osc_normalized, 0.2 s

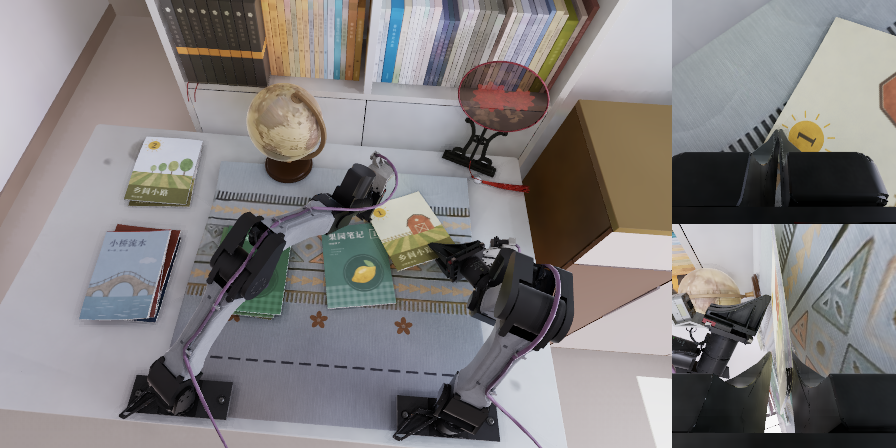R 384 -267 47, 82 48 -31, -25 -18 -95, 17. L 514 -110 25, 64 -49 -59, -60 -80 1, 0. Camera -100 -35 966, 50 2 -87, 7 -100 2

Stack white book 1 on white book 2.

[0.005, 0.002, -0.019, 0.040, -0.021, -0.006, 1.00, -0.006, 0.008, 0.011, 0.011, 0.010, 0.002, 1.00]
